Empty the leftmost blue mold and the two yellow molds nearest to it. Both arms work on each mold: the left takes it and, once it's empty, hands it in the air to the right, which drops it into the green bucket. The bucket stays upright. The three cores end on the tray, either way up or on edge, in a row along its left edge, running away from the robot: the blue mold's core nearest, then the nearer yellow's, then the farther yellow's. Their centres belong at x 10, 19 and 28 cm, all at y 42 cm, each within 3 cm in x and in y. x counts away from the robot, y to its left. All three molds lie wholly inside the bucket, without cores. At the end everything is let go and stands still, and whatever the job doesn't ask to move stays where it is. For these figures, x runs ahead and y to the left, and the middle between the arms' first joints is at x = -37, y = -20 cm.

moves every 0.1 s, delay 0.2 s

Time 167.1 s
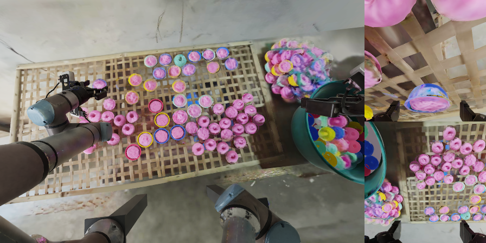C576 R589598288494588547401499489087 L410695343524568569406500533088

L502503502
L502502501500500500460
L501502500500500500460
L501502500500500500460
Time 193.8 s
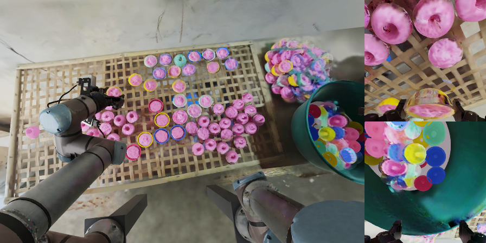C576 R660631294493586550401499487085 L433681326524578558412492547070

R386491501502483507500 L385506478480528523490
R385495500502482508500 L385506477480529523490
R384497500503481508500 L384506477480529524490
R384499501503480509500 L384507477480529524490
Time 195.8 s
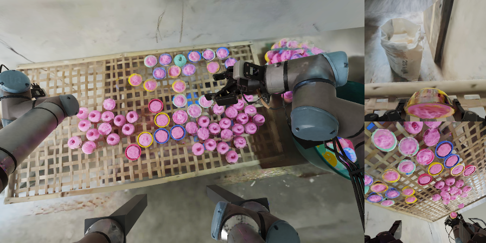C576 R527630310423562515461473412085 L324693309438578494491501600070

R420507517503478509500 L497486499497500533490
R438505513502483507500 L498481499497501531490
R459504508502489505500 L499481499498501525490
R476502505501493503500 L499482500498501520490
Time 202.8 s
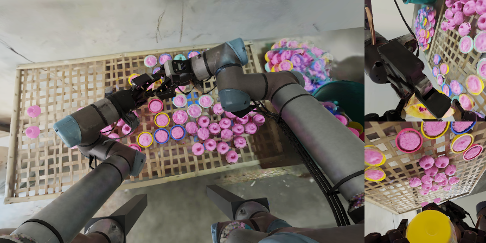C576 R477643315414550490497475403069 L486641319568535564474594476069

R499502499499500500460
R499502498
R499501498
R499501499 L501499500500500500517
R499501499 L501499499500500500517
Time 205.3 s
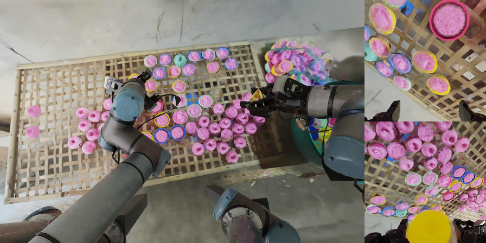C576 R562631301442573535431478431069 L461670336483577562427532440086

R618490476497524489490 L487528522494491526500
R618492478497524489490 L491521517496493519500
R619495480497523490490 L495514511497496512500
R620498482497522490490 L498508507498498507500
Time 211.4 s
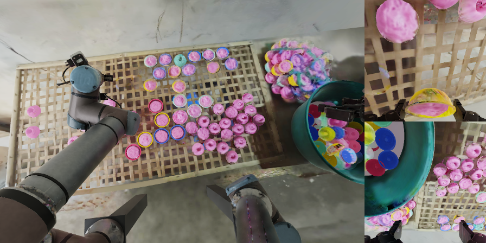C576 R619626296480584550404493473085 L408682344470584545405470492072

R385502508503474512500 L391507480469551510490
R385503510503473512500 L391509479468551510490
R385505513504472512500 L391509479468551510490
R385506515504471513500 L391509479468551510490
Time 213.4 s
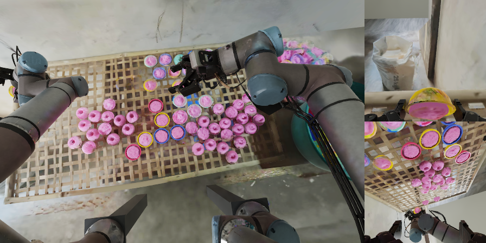C576 R494632316414551491495475403085 L319692330424564492490501599072

R497501501 L500482500498500524490
L500483501498500519490
L501489501498500513490
L501493501499500508490
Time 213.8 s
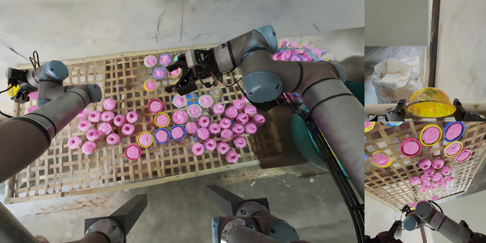C576 R491632316414550490497475403085 L318688330410543491490500599072

L501497500499500504490
hold
hold
hold
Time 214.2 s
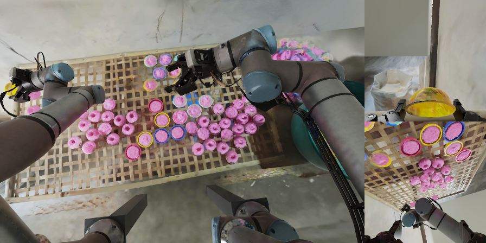C576 R491632316414549489497475403085 L318686330407536490490500599072

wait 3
L503493501502500499490
L505486501505500499490
L513468502511499496490
L521452502518497494490
L540446501529494489490
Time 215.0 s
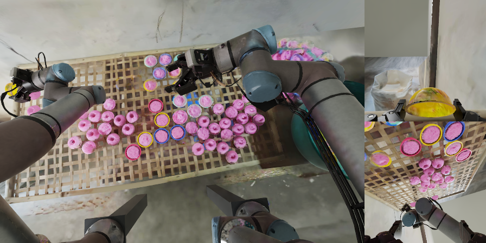C576 R491632316414550489497475403085 L319685330407536491490500599072

L558445499538492485490
L578450497548489480490
L593456495554486476490
L603461493558484471490
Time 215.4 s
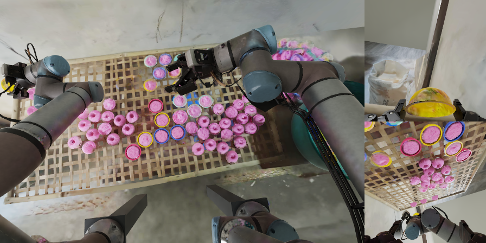C576 R491632316414550490497475403085 L327673330410544495485480597072

L609465493559482468490
L612468492559480464490
L613469493558479461490
L613471493556478457490
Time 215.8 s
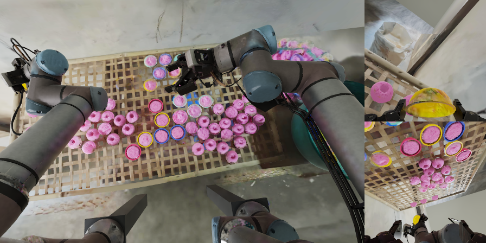C576 R491632316414550490497475403085 L351664329422562510466444576072

L613472493554478453490
L613473493551477449490
L614473493548477446490
L615474493543477442490
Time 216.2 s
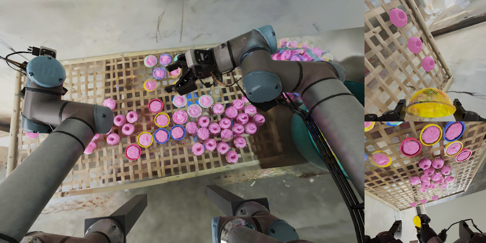C576 R491632316414550490497475403085 L378657327443576531434435536072

L616475493539478439490
L617476493533480436490
L619477492529482433490
L620478491522484431490
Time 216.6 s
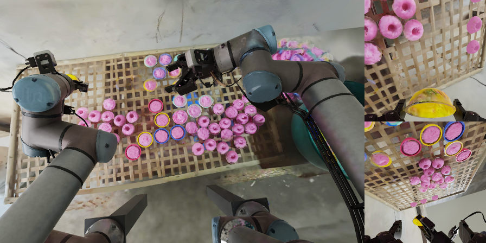C576 R491632316414550490497475403085 L405652325472580553406467501072

L621478491517486429490
L621480490510490429490
L621481489504493428490
L619483489498497430490
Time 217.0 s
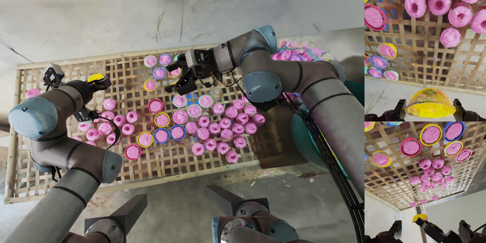C576 R491632316414550490497475403085 L434648324507573568404524485072

L618485488494500431490
L606486489492502438490
L595488489492504444490
L573491491493504457490
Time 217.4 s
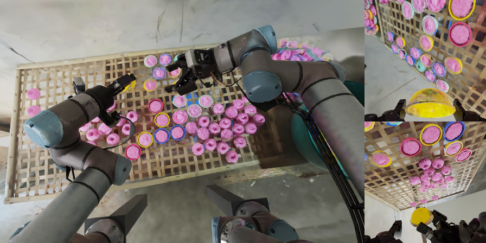C576 R491632316414550490497475403085 L463644321544557570435573481072

L555492493495503467490
L535494495497502479490
L520495497498501488490
L510496498499501494490
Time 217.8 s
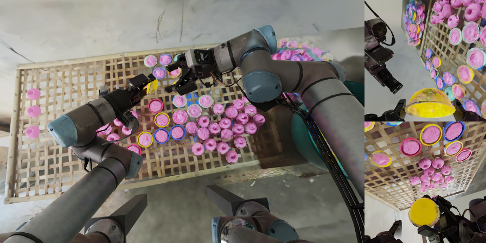C576 R491632316414550490497475403085 L482642319564540565467592477072

L505497499500501497490
L502497500
L501498500
L501498501
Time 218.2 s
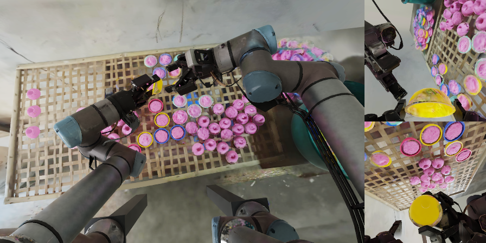C576 R491632316414550490497475403085 L486642318568536564474593475072

hold
hold
hold
hold
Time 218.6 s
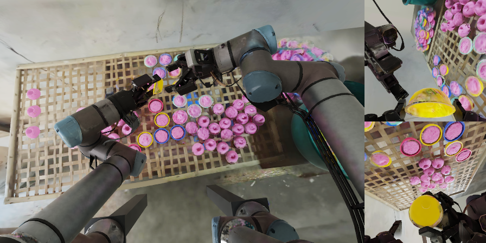C576 R491632316414550490497475403085 L487641318568535564475594476072

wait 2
R495505499
R489510499
R478519498
R469527497
R465530497
R463531497
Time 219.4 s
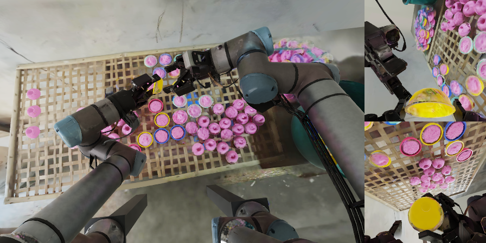C576 R489634316414550490497475403085 L486641319568535564474594476072

R469526497
R475521497
R483514498500500500460
R490509498500500500460
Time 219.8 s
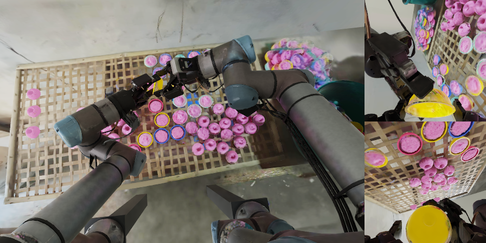C576 R481641316414550490497475403085 L486641319568535564474594476072

R494505499500500500460
R497503499
R498501499500500500460
R498501499500499500460
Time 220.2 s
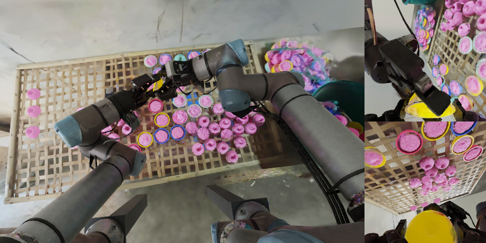C576 R478644316414550490497475403072 L486641319568535564474594476072

R499501499500499500460
R499501499500499500460
R499501499
R499501499
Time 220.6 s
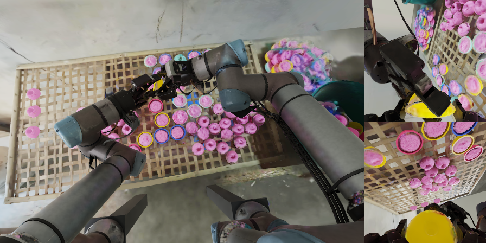C576 R478644316414550490497475403072 L486642319568535564474594476072

R499501499
R499501499 L500498499500500500515
R499501499 L500498499500500500515
R502502502 L497497496500500500515
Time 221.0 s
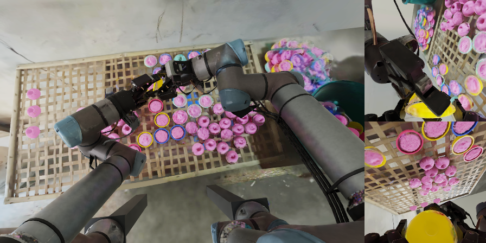C576 R478644316414550490497475403072 L486642319568535564474594476072

R505504505 L493495493500500500515
R517508512500501499490 L483490484501500500515
R527510519 L473487477
R547506514499507497490 L460483471500501506500
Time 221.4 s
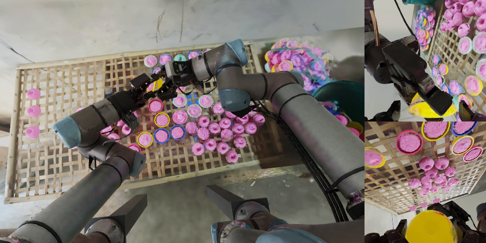C576 R478644316414550489498475403071 L486641318568535564474594476086

R563500507499512495490 L450481468499502511500
R581492495498518492490 L440480468499504520500
R594485485497522490490 L432480469498505526500
R602481478497525489490 L427480469498506530500
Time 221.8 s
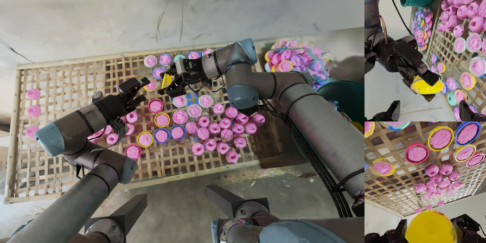C576 R488646319414551493493474404071 L477637312567538564470592476086

R607479474496526488490 L424481470497507533500
R609479471496527488490 L422479470498507534500
R610478470496528488490 L421479470497507535500
R610478469497528488490 L421479470498507535500
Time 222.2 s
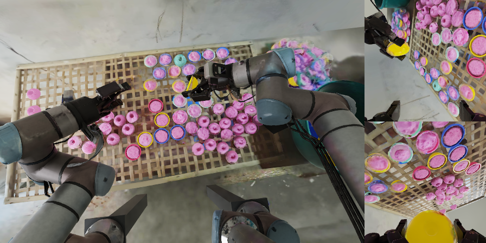C576 R512641315419559508472474408071 L460632305559554560448582477086

R610478469497528488490 L420478470497508535500
R610478469497528488490 L420478470497508535500
R610478469496528487490 L420478470497508536500
R610479469496528488490 L420478470497507536500
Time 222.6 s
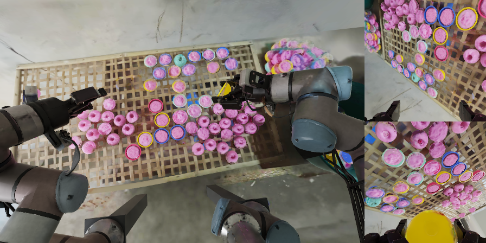C576 R538636308429567524449475418071 L441628299544570556425563479086

R611480469496528488490 L420477470498507536500
R611483471496528488490 L421477471498507535500
R612485472496527488490 L421477472498507535500
R613487475497526488490 L429479475498506531500
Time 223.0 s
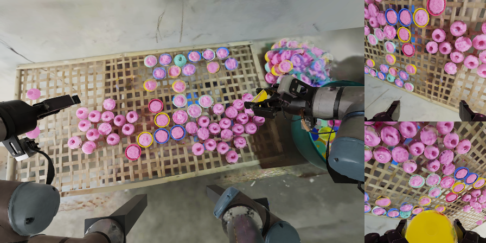C576 R565631301444574536429479433071 L422623292524582553409538483086

R614490476497525488490 L436481477498506528500
R615494479497525489490 L451485482498504522500
R616497480497524489490 L463489487498503517500
R616501483497523490490 L476492492499502511500
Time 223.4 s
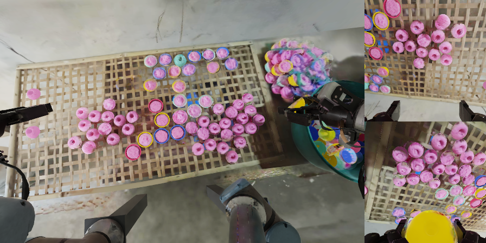C576 R592628295460580545414485451071 L405618286504586551401512488086

R617504484497523490490 L486495495499501506500
R615508486497522490490 L492497498500501503500
R612511487497521491490 L496498499
R600519489498518492490 L498499500
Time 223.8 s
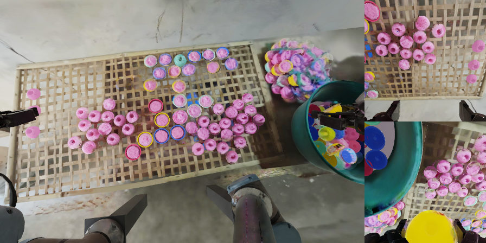C576 R620628291477584549405492469071 L398616283496587550400501490086

R589527491498515493490
R570538493499511495490
R554548496499508496490
R538553497499505498490
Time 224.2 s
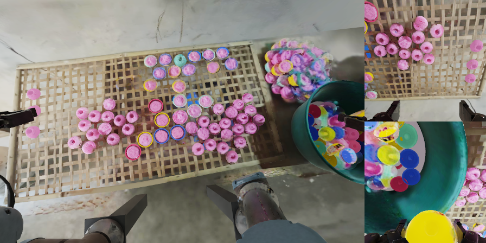C576 R642631288489586550401497483071 L397616283496587550400500491086

R527554499499503499490
R518546499
R512536500
R507524500
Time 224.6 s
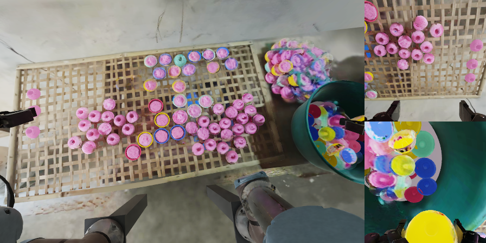C576 R655644287495587550401500490071 L397615283495586550400500491086

R504515500
R502508500
R501504499
R501502499
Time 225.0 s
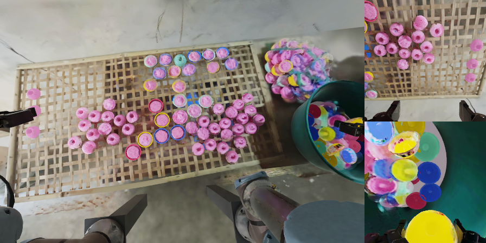C576 R657650287495587549400500490071 L397615283495586550400500491086

hold
hold
hold
R500500500500500499514
R500500500500500500514
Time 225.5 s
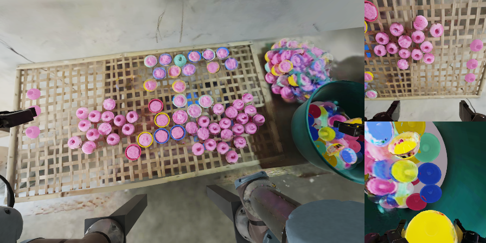C576 R658651287495587549400500490071 L397615283495586550400500491086

R500500501500500500514
R499500501501500500514
R498495500501500500513
R497489500
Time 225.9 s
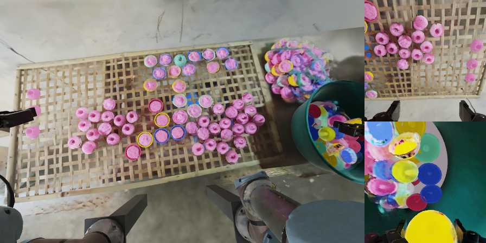C576 R658651287495587549400500490079 L397615283495586550400500491086

R493474499
R490461499
R487445498
R483433498
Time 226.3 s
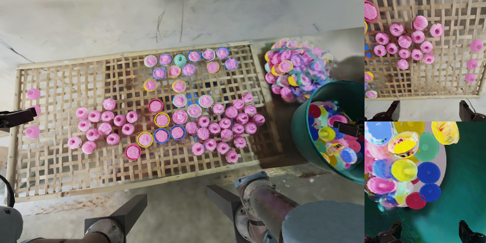C576 R657650287495587550400500490085 L397615283496586550400500491086

R482430498
R482430498
R485442498
R488454499
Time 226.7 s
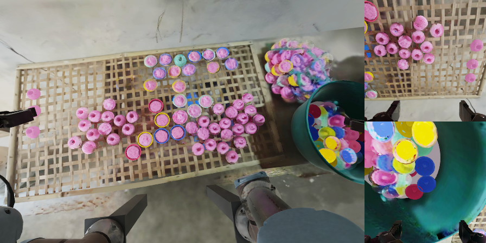C576 R654635287495587550400500490085 L397615283496586550400500491086

R492470499
R495482499
R497490500
R498494500
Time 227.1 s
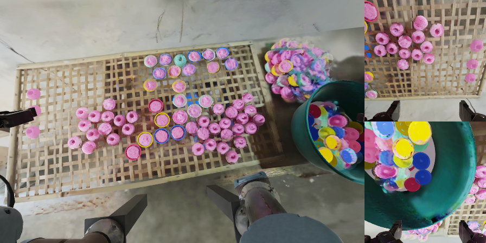C576 R651623286495586550400500490085 L397615283496586550400500491086

R499497500
R499498500
hold
hold
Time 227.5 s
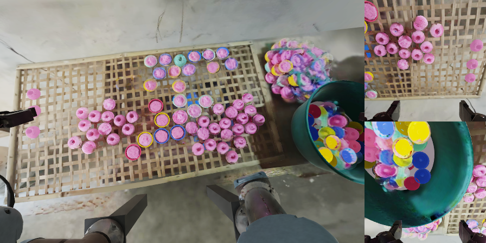C576 R650621286495587550400500490085 L397615283496586550400500491086

hold
hold
hold
hold
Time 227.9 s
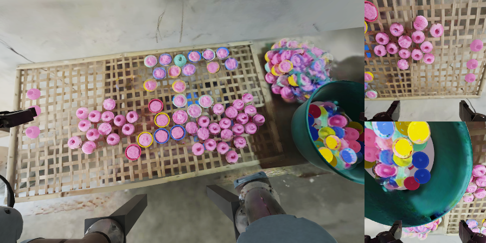C576 R650621286495587550400500490085 L397615283496586550400500491086

hold
hold
hold
hold
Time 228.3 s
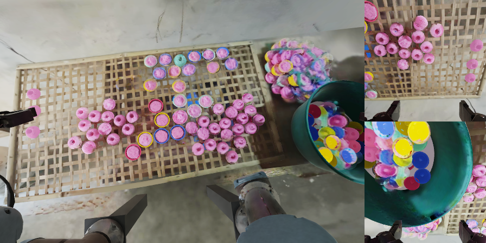C576 R650621286495587550400500490085 L397615283496586550400500491086

hold
hold
hold
hold
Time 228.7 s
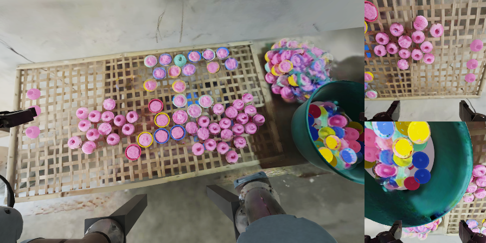C576 R650621286495587550400500490085 L397615283496586550400500491086

done
